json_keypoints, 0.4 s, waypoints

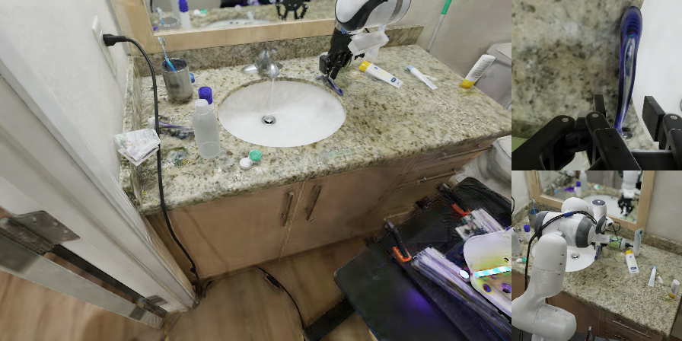R 679 -72 29, 8 1 -100, -2 100 1, 38. Camera 144 570 509, 51 -34 -79, -52 -86 3
{"arm": {"points": [669.5, -73.6, 148.9, 680.0, -101.1, 29.0, 678.6, -43.0, 29.6]}}

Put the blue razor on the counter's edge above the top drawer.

{"arm": {"points": [665.3, -74.1, 135.7, 674.7, -102.8, 16.0, 675.0, -44.8, 16.2]}}
